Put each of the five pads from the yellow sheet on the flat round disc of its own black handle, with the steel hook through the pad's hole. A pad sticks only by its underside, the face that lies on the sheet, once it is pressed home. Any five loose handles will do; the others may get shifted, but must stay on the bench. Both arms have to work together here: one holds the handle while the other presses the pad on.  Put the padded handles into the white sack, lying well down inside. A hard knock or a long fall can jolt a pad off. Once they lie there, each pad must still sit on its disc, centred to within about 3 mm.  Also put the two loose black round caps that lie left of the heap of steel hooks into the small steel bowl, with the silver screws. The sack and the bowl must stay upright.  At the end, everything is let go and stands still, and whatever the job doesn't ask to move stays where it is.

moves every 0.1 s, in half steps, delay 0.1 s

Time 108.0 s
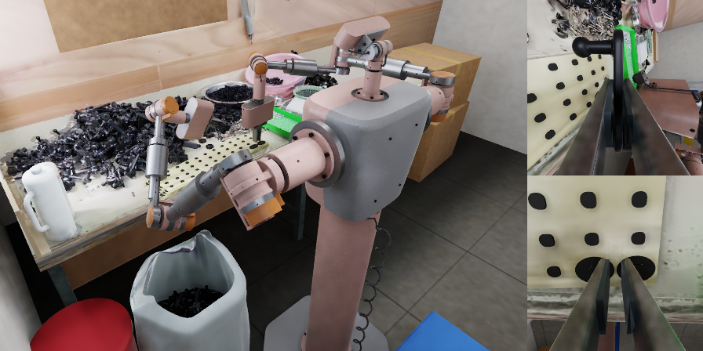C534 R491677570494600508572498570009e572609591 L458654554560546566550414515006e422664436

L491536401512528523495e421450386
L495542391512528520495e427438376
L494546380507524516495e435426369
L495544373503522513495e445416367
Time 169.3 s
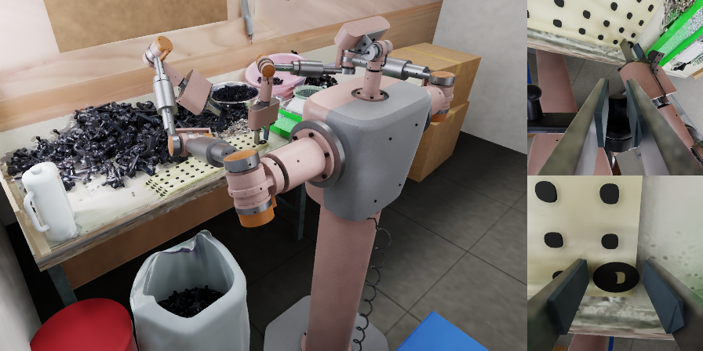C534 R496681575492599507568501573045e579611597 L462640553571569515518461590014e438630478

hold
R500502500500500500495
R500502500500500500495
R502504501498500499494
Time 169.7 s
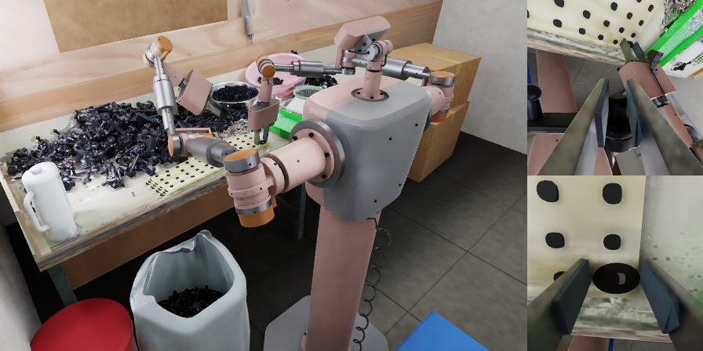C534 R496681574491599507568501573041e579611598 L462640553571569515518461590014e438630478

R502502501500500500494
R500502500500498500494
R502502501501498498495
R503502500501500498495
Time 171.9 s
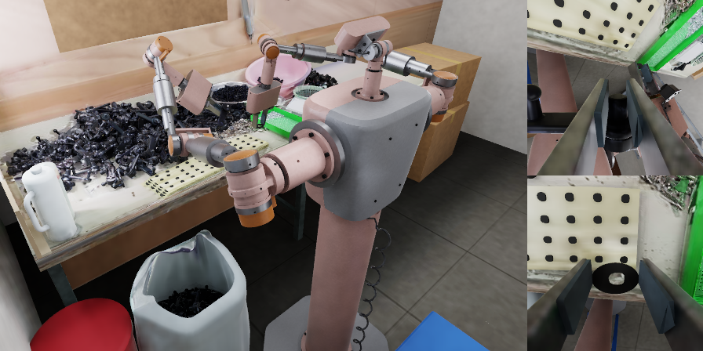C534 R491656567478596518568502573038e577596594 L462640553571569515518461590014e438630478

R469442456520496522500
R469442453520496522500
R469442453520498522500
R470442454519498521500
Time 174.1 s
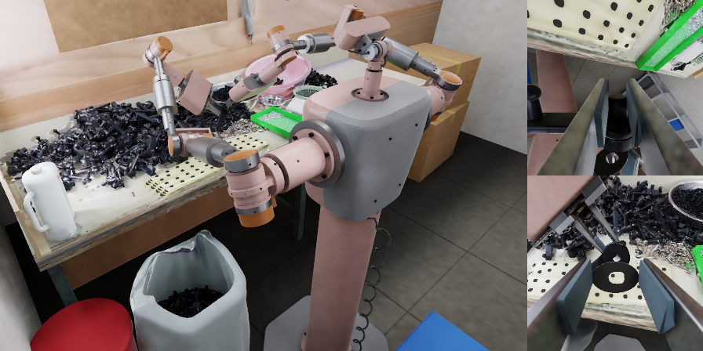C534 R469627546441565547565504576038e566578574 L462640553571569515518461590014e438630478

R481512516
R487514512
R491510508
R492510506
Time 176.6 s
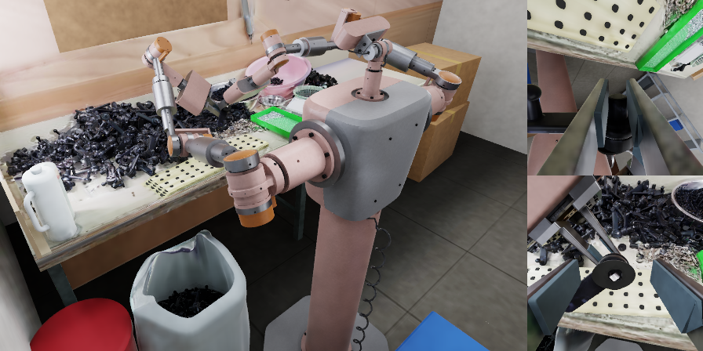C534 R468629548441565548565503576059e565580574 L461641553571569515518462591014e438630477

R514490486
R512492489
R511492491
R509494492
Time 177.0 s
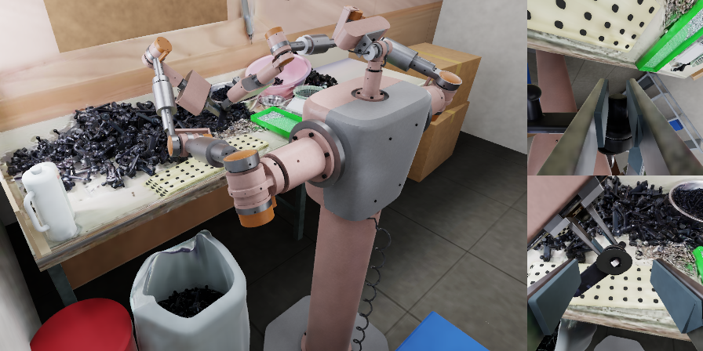C534 R470627546441565548565503576059e566578574 L461641553571569515518462591014e438630477

R508494494
R508496494
R509496492
R507496495
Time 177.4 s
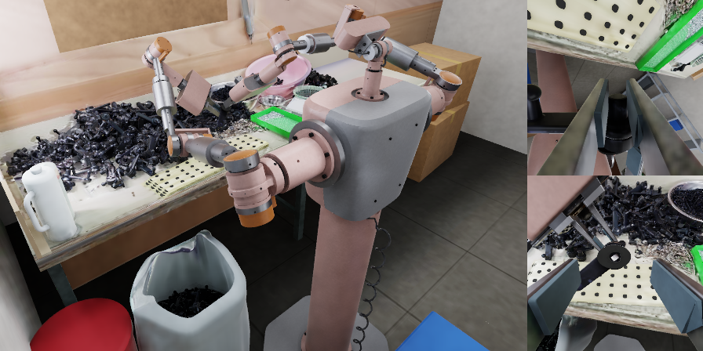C534 R472626544441565548565503576059e566577574 L461641553571569515518462591014e438630477

hold
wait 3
L494502498e495502496
L480508496498494499490e483510486
L464516490497486497490e468522470
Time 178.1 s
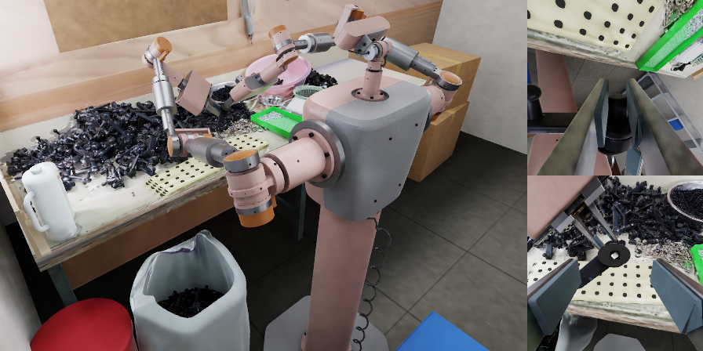C534 R472626544441565548565503576059e566577574 L460641553571569516516462591014e435631475

L443524481495478496490e452534452
L431534471494474495490e440542434
L423540458492470494490e432546416
L421548444489468491490e427548400
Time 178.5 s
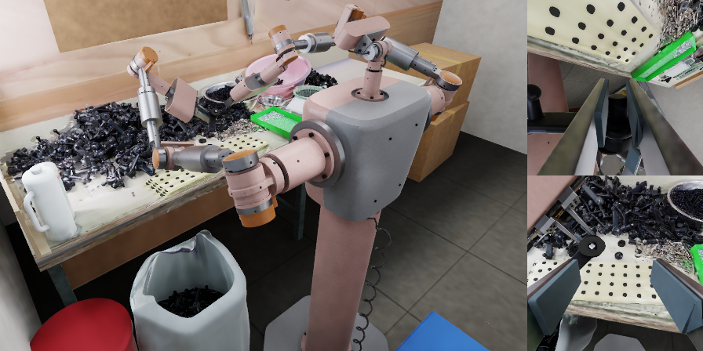C534 R472626544441565548565503576059e566577574 L447646548570566527497466594014e425638463

L424556428485468490490e427546381
L434564413481468489490e430540366
L450566398476468488490e436532352
L466570382472470484490e444520340
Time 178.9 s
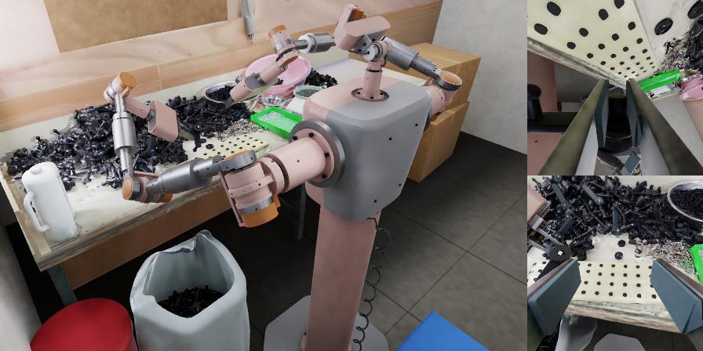C534 R472626544441565548565503576059e566577574 L435658531568564535471481594014e411645436

L486570371466472482490e452504334
L505568360460472479490e463488333
L524564356457474477490e474474335
L541558352454474474490e485456341
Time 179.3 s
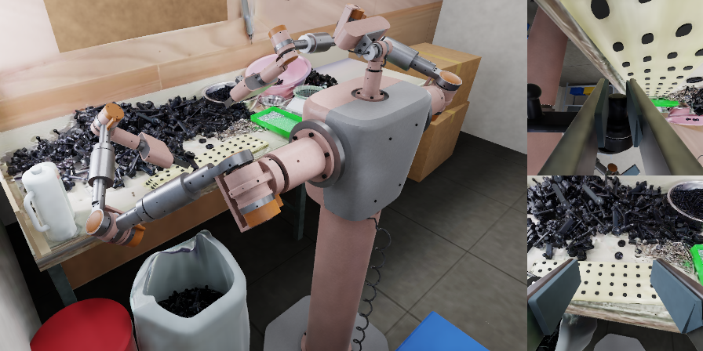C534 R472626544441565548565503576059e566577574 L437672500573561531449518584014e403642400

L555546350451474472490e494442351
L564534355448474469490e501430368
L569522365448474469490e507420386
L570512376449476470490e511416402
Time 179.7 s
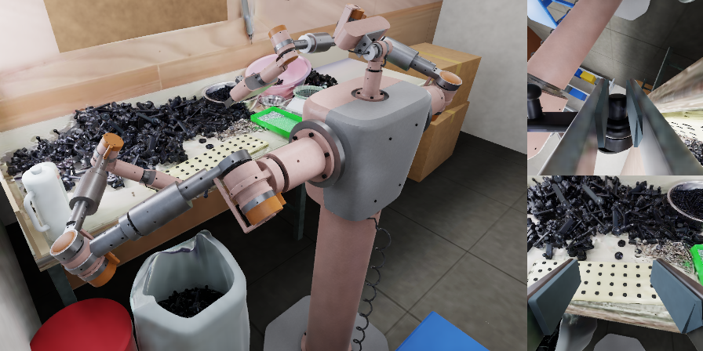C534 R472626544441565548565503576059e566577574 L449678474580555525443554562014e402631377

L569502390449476473490e514416421
L564494408452478476490e516420438
L556490424461480478490e516428453
L543490442467482483490e514440465
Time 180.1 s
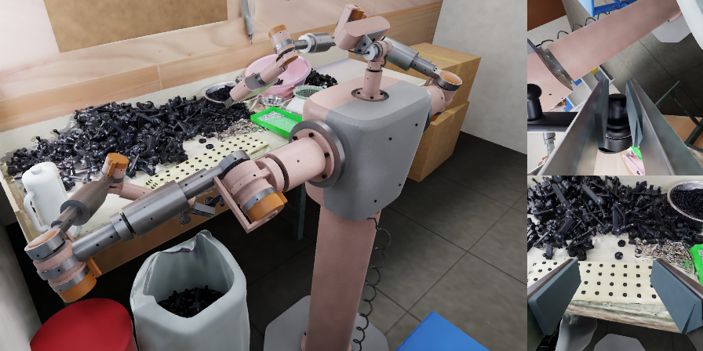C534 R472626544441565548565503576059e566577574 L464676454586546522449582526014e405615362

L532492459476488488490e511456478
L518496476488494493490e506474490
L506498490494498498490e502490494
hold
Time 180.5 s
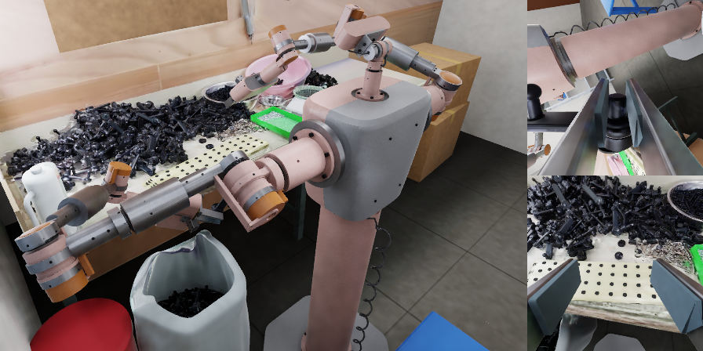C534 R472626544441565548565503576059e566577574 L468675449587544522452586517014e406609359

hold
hold
hold
L500504500e500500500
L497516500502500504490e499506502
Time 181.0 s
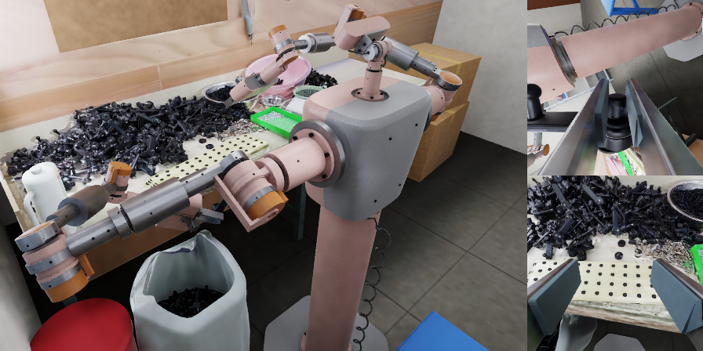C534 R472626544441565548565503576059e566577574 L468676449587544521452586516014e406610359

L492532501502502507490e497514503
L487550500501504511490e496522507
L484564500503506515490e495528509
L480574502506506518490e497532510
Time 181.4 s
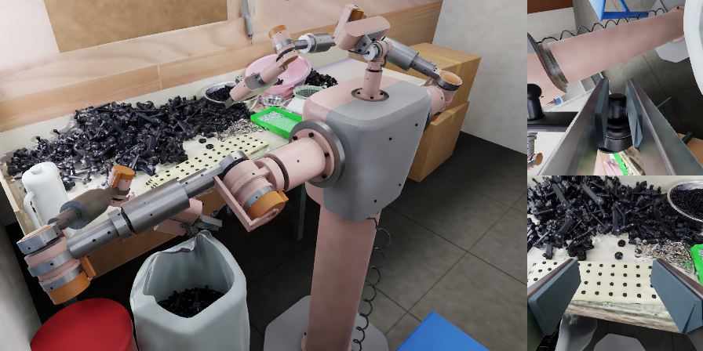C534 R472626544441565548565503576059e566577574 L465685449583551520445581520014e406613360

L477586502506508521490e497538510
L474596499506510524490e498546512
L473602501508510525490e499550510
L472608502509510526490e502554510
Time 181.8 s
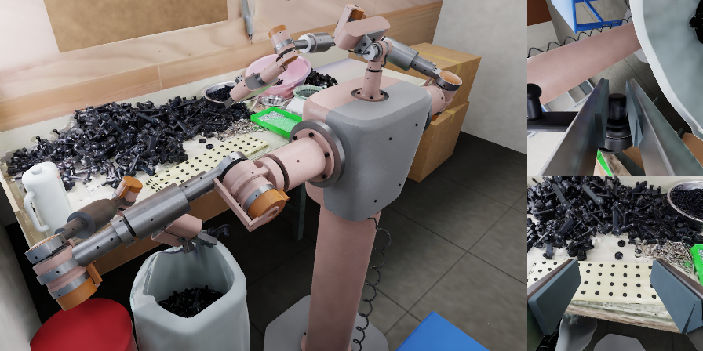C534 R472626544441565548565503576059e566577574 L459705449575564518434570528014e405622362

L471612504511512527490e505558509
L471614504512514529490e508562509
L472612505512516529490e511564509
L472610508512518529490e515566510
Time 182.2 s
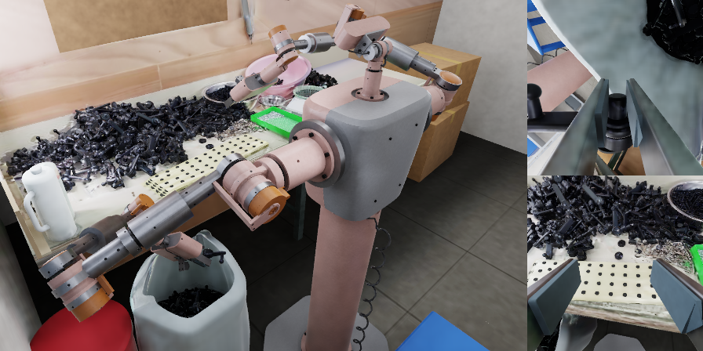C534 R472626544441565548565503576059e566577574 L452729450561578517424550541014e407634364

L475608511514518530490e520568507
L480604512515518528490e524566502
L485598511517520527490e527564502
L487592512515520528490e530562499
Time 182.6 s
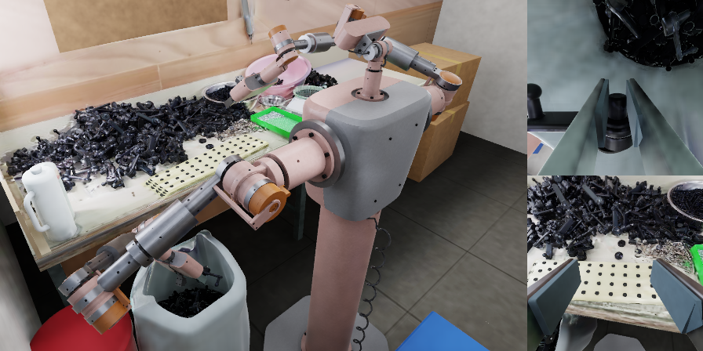C534 R472626544441565548565503576059e566577574 L446751453545587519422527557014e411648365

L493584515517520527490e534562497
L497578516518520525490e536558494
L501570514516518524490e538554495
L507562514515520523490e538552495
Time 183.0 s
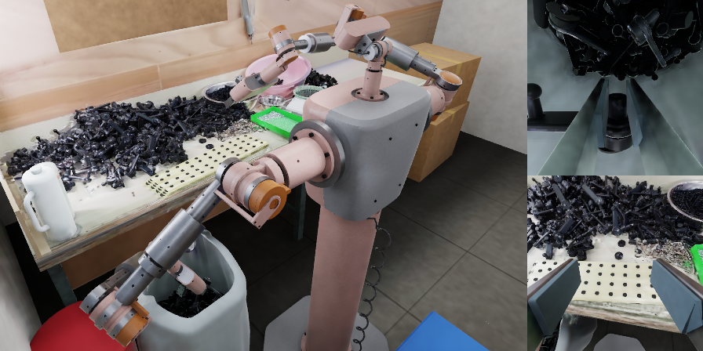C534 R472626544441565548565503576059e566577574 L444767456530592525429504570014e418660365

L511554515513520522490e538548495
L513546516513518519490e538544495
L516540516514516517490e536538494
L518534513513514516490e535532493
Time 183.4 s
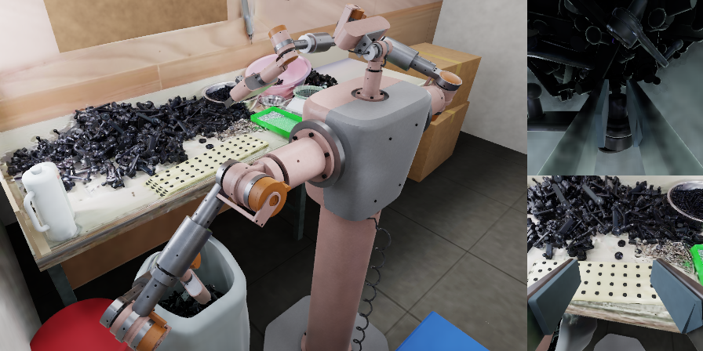C534 R472626544441565548565503576059e566577574 L446777460520593532440486579014e426668364

L518528510510514513490e531528495
L516520509508512512490e527524496
L515516507506510508490e522518495
L512512505503506505490e515514497
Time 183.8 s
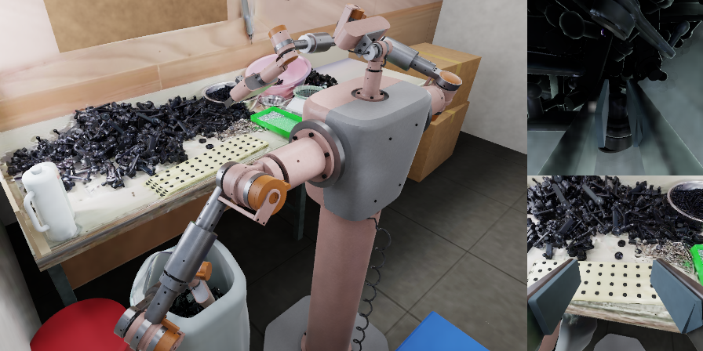C534 R472626544441565548565503576059e566577574 L450781462515592536450476583014e431673362

L506506502502502504490e510508498
Le504502498
hold
hold
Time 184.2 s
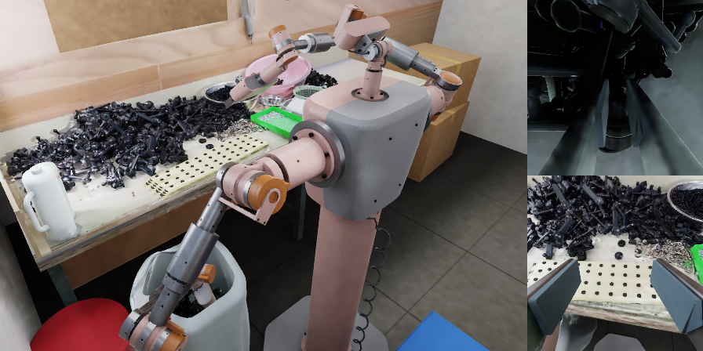C534 R472626544441565548565503576059e566577574 L450782462513592537451474583014e433675362

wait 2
L499502502
L499504502
L499504502
L499504502
L500506500
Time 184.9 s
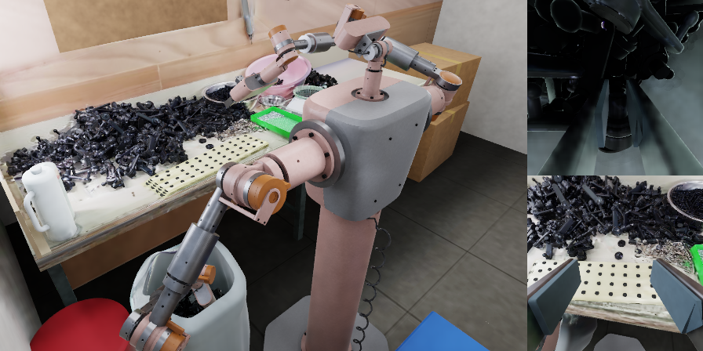C534 R472626544441565548565503576059e566577574 L450783462513592536451474583014e433675362

L497506500
L497504500
L497504500
L499504502
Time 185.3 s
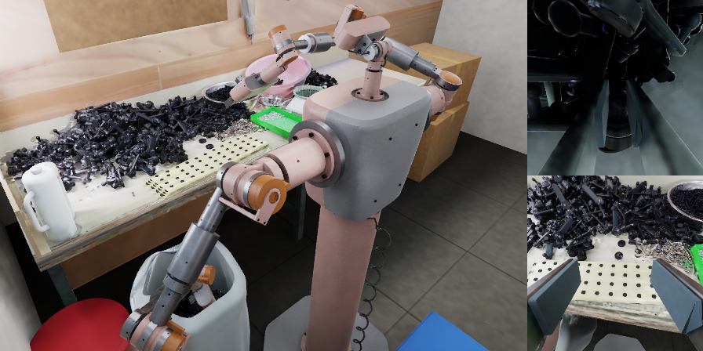C534 R472626544441565548565503576059e566577574 L449784462513592536451474583014e433675363

L499506502
L499506502
L500504500
L497504500
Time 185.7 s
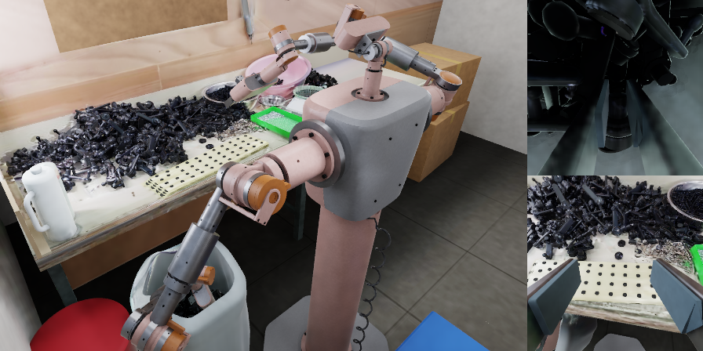C534 R472626544441565548565503576059e566577574 L449785462513592536451474583014e433676363

L497506500
L499506502
L499504502
L499504502
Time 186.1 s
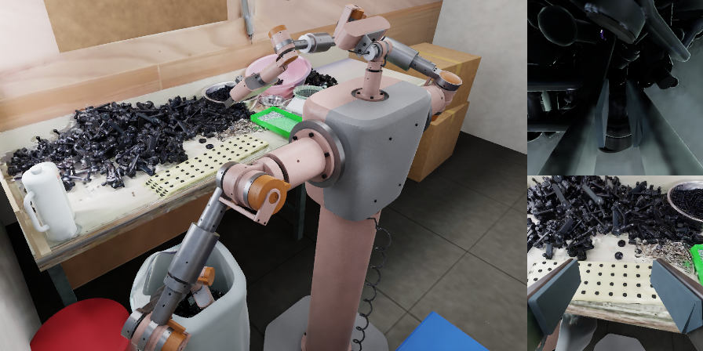C534 R472626544441565548565503576059e566577574 L449786462513592536451474583014e433676364

L498504499
L498504499
L499506502
L497506500
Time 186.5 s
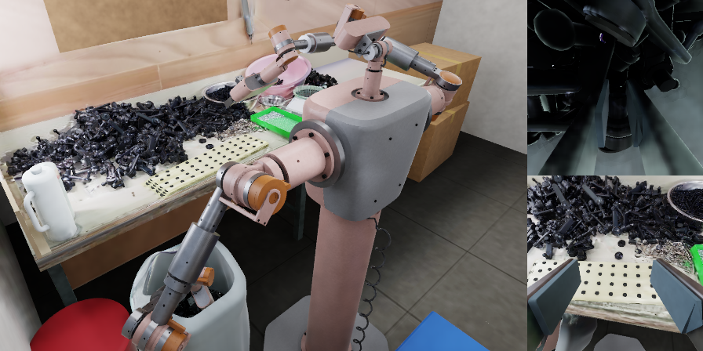C534 R472626544441565548565503576059e566577574 L448787463513592536451474583014e433676364

L497504500
L499504502
L499504502
hold
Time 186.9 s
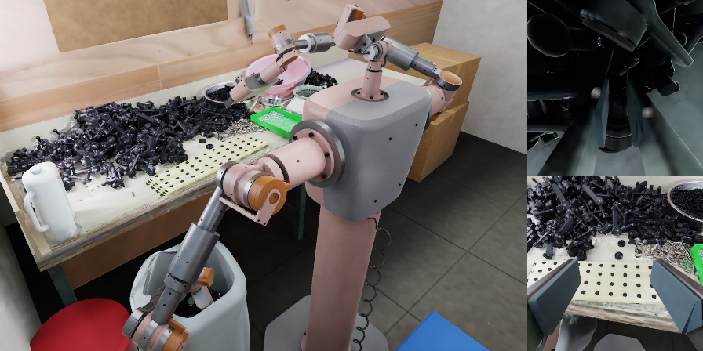C534 R472626544441565548565503576059e566577574 L448788463514592536451474583014e433676364

L500500500
hold
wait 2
L498500499500500500516
L500500500500500500516
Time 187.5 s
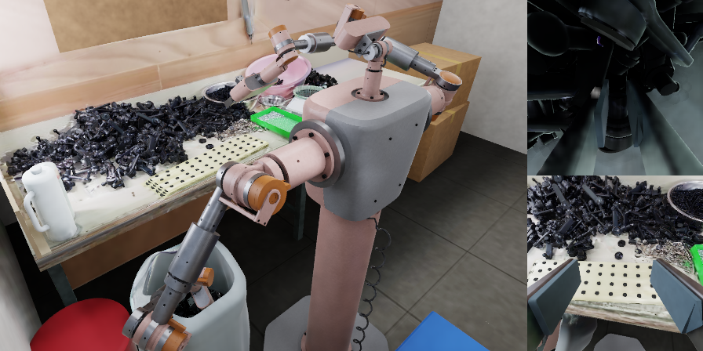C534 R472626544441565548565503576059e566577574 L448788463514592537451474583023e433677365

L500500500500500500507
hold
hold
hold
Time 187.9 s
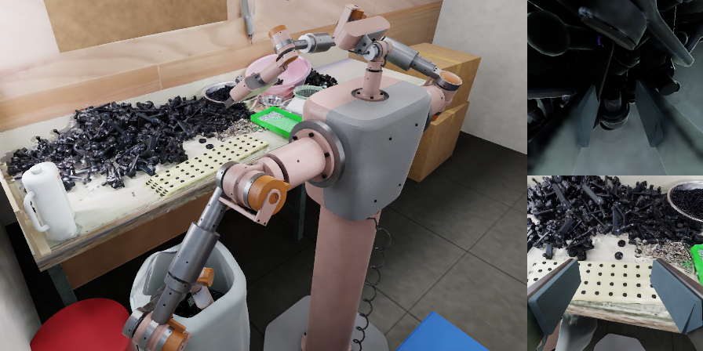C534 R472626544441565548565503576059e566577574 L448788463514592537451474583031e432675364

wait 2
L496470489
L491442477
L482420472490500502500
L476410469482500503500
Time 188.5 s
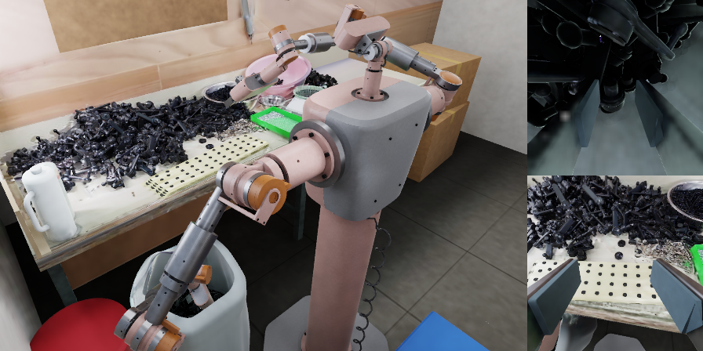C534 R472626544441565548565503576059e566577574 L447778458514593533450478584031e428670362

L474402475479502506500
L471400476476502506500
L471398476475502505500
L470398477475502505500
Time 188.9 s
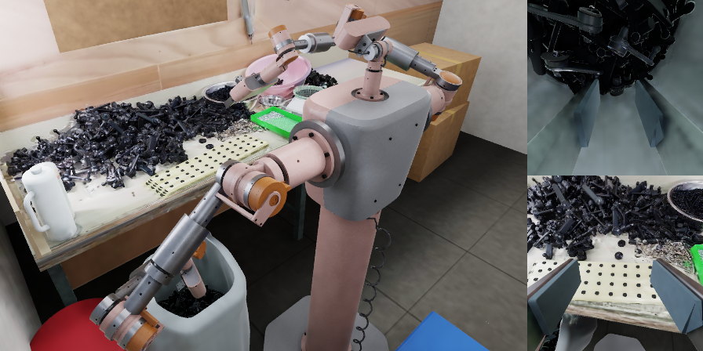C534 R472626544441565548565503576059e566577574 L441757453510598516451491587031e419660364

L473396480476502503516
L474396481479502503516
L476394485482502500500
L478394486483502496500
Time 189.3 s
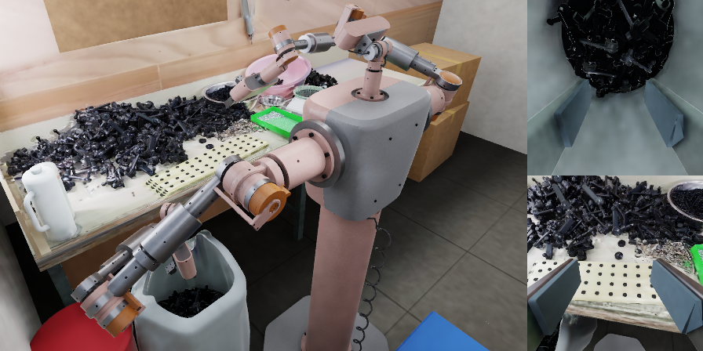C534 R472626544441565548565503576059e566577574 L437736448510600499452505588047e410648370

L475392489485502493500e457406529
L482392493486500488500e481448513
L487392497488500487500
L487390500492500485500
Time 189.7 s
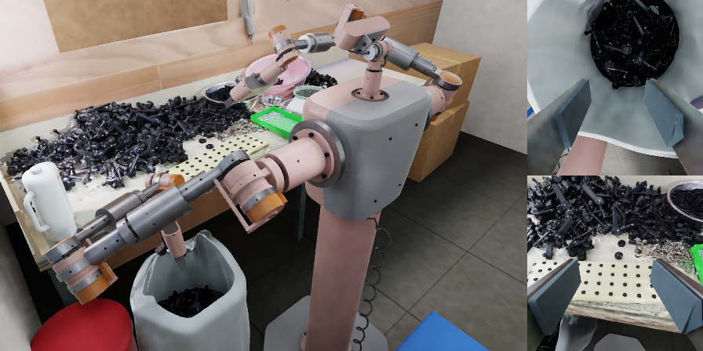C534 R472626544441565548565503576059e566577574 L434714445518598487454520587047e402631375

L487392500492500485500
L488392498490498487500e494482513
L488392498492498485500e493484518
L490392499491500482500
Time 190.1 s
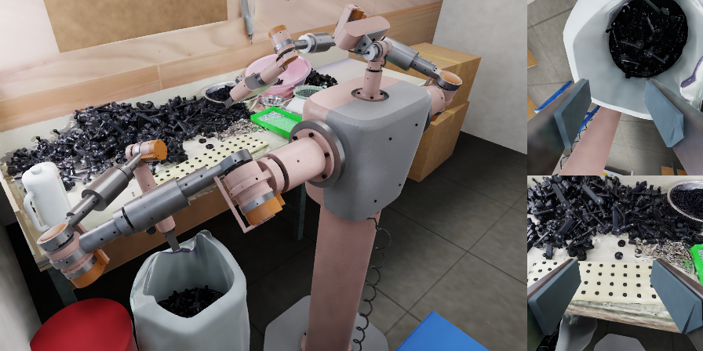C534 R472626544441565548565503576059e566577574 L432691443529594480457531585047e400625377

L493436502495500491500
L496482505
hold
hold
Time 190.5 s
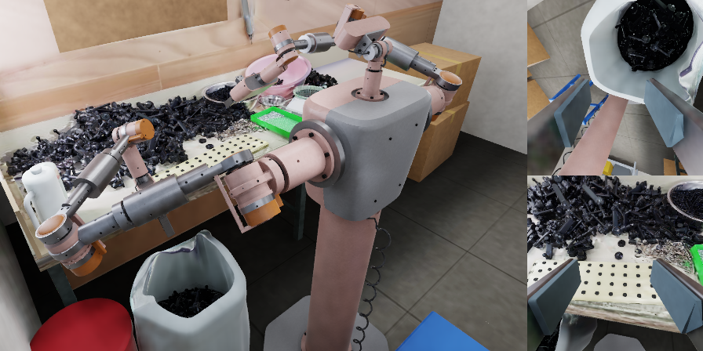C534 R472626544441565548565503576059e566578574 L430683444533592478458535584047e399623379

hold
R494504500e499504502
R486510504498496496500e496510502
R472522508496492489500e493520502
R460532516493490486500e487530503
R449542523492490485500e486538504
R444552529491488482500e483546501
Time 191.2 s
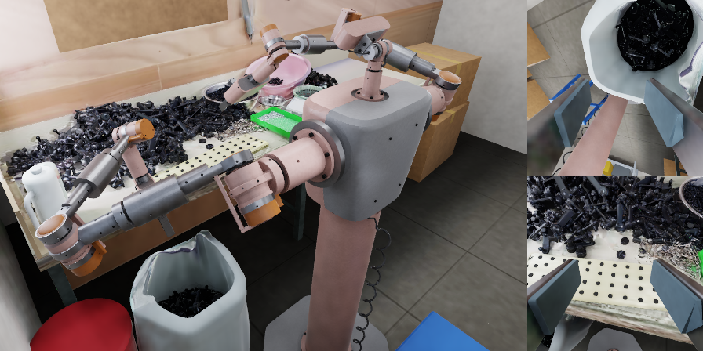C534 R464632548444572541559499581059e564583574 L430683444533592478458535584047e399623379

R442562535491484482500e483550501
R441568542490484484500e485552503
R444574547490484487500e486554501
R452580551490486487500e487556500
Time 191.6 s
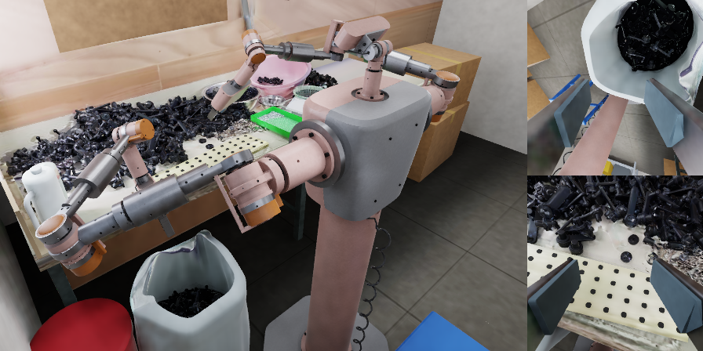C534 R450648557449581528545497589059e560595574 L430683444533592478458535584047e399623379

R459582555492486488500e487552497
R466580553492488491500e491548498
R476576548494490492500e493544496
R482566540497492495500e494536495
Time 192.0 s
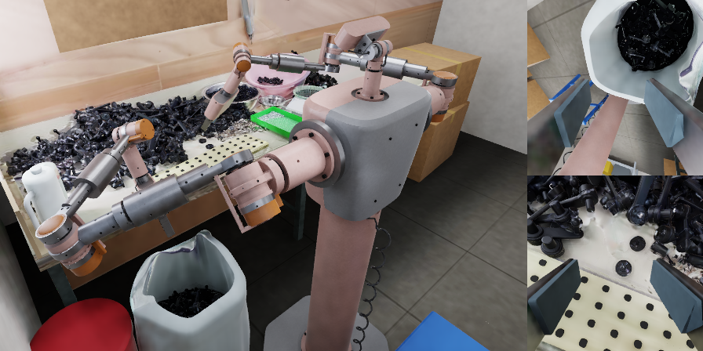C534 R444662567453586521536497593059e559603574 L430683444533592478458535584047e399623379

R488550529497496497500e497526497
R495530519497498497500e498516499
R499512507e498506499
hold
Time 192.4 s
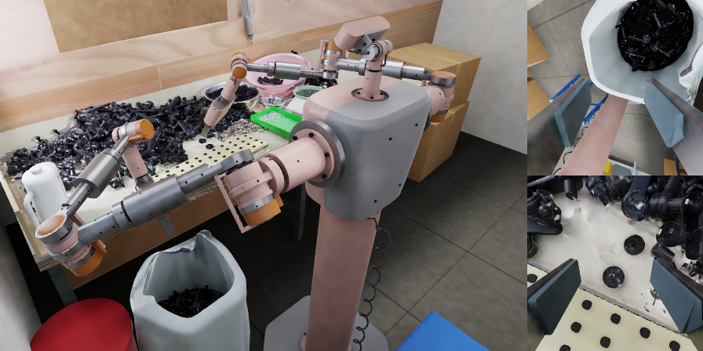C534 R443669571454587518534498594059e558607573 L430683444533592478458535584047e399623379

hold
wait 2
R500520500500504503495
R498540499500508503495
R501550498500510503494
